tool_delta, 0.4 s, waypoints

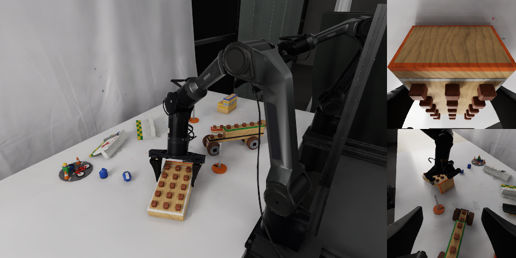R 181 250 786, -72 43 -54, -57 7 82, 81. L -52 452 541, -6 95 -30, 98 0 -20, 99. Camera 497, 0 47 88, 100 0 0

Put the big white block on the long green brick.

R500500500500500500501 L497498501501499498501
